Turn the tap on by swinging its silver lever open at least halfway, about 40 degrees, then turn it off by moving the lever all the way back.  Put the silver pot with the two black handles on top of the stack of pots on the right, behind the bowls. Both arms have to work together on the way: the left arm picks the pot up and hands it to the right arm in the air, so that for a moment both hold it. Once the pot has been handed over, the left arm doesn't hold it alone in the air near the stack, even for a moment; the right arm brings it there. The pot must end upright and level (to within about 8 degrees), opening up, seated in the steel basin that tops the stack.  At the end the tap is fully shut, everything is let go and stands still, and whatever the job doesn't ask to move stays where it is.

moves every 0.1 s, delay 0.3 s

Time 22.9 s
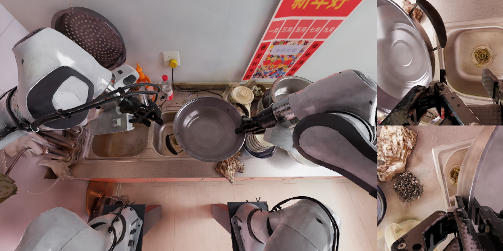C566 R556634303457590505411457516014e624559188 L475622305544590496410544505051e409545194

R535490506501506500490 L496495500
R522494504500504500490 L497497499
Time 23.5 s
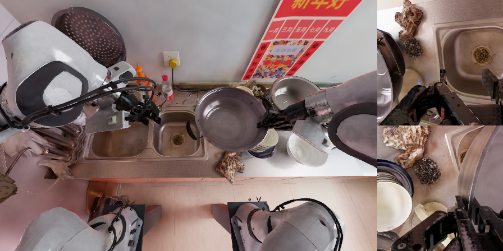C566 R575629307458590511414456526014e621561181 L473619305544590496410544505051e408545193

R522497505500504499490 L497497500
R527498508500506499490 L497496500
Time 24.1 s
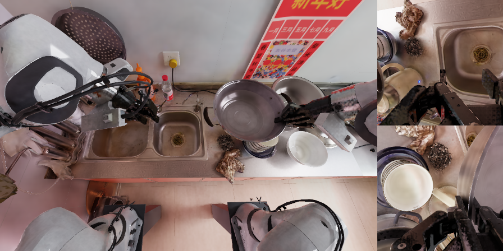C566 R593625311460590518418456538014e619560179 L472616305544590496410544505051e408545193

R538500513500508500490 L496495500
R524500508501504500490 L497497500
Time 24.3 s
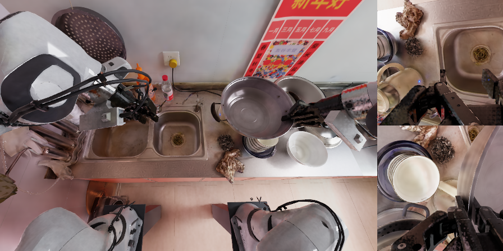C566 R597625312460590519420456540014e618560180 L472616305544590496410544505051e408545193

R521502507500504500490 L497497500
R527503511500506499490 L497496499
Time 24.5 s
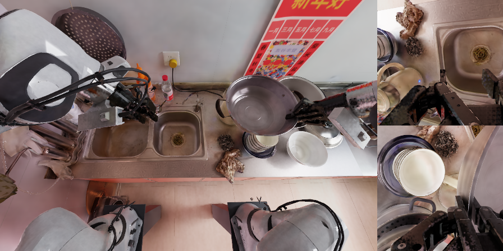C566 R604625315461590520422456544014e618558181 L471615305544590496410544505051e408545192

R538503514500508499490 L496495499
R524501508500504500490 L497497499
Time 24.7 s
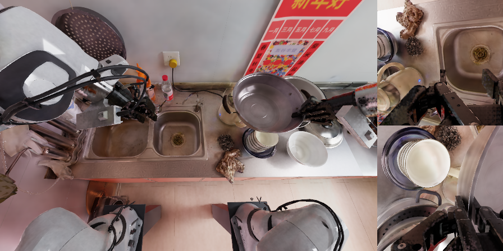C566 R609625316461590522423456546014e617557183 L471614305544590496410544505051e408545192

R521501508499504500490 L497498500
R526501511499506500490 L497497500
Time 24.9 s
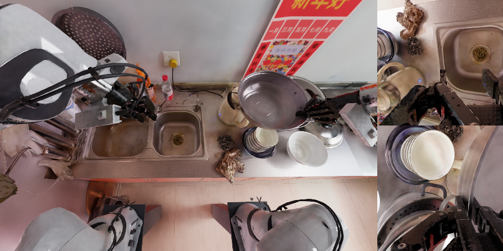C566 R615625318463590524426456551014e617556184 L471613305544590496410544505051e408545192

R537502514500507500490 L496495500
R522501510500504500490 L497496500
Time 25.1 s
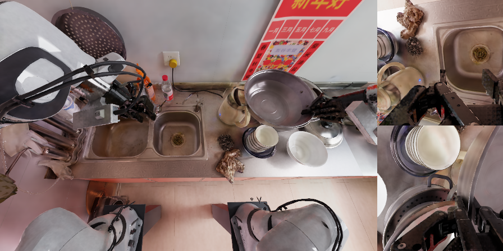C566 R620625320464590525427456553013e616555187 L470613305544590496410544505051e408546192

R521502508500504500490 L497497500
R527502510500506500490 L497497500
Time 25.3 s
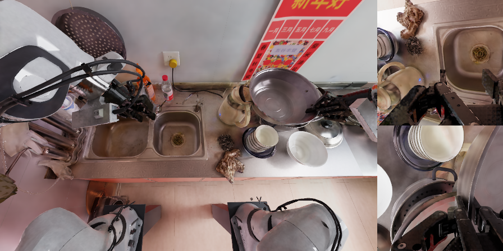C566 R627626322466590527430457557013e616554189 L470612305544590496410544505051e408546192

R537502514500508500490 L496495500
R523501510500504500490 L497496499
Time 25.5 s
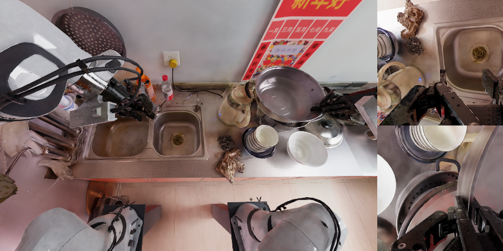C566 R631626324466590528432456559013e616553192 L470611305544590496410544505051e408546192

R521501510500504500490 L497497499
R526502510500506500490 L497497499
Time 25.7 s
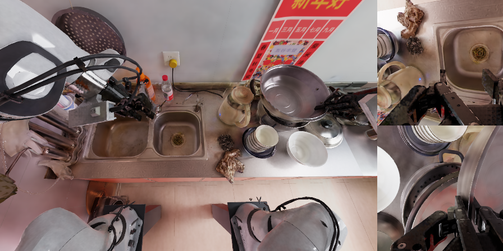C566 R638626326468590530436456563013e616552195 L469610305544590496410544505051e408546192

R533502511500506500490 L496496500
R520500509500503500490 L497496500
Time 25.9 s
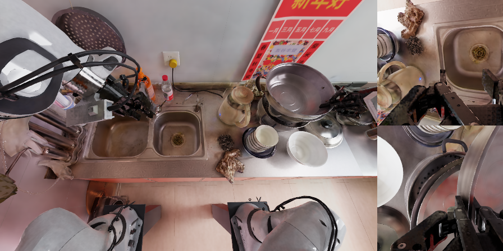C566 R642626328469590531438456565013e617551198 L469609305544590496410544505051e408546192

R514500507500503500490 L497497500
R516500505500503500490 L497497499
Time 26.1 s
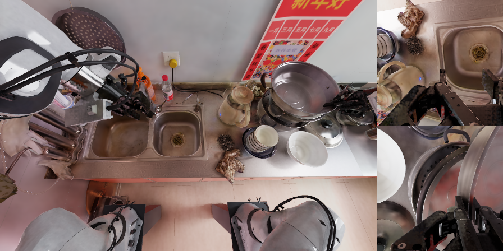C566 R649627330471590533441456568013e617550201 L468609305544590496410544505051e408546192

R516501505500503500490 L497497499
R511500506 L497498500
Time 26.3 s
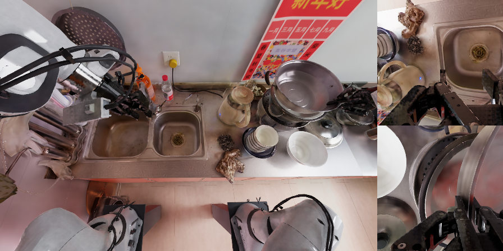C566 R652627331471590533443456569013e617550204 L468608305544590496410544505051e407546192

R508500504500502499490 L498499500
R507500503 L498499500
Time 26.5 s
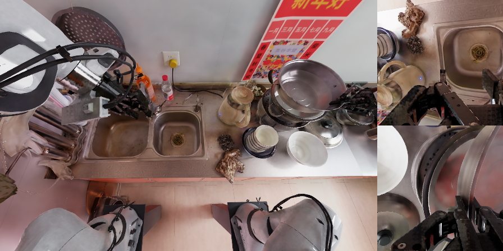C566 R656627332472590534445456570013e617549205 L468607305544590496410544505051e407546191

R508500502 L498499500
R507500503499501500490 L498498500
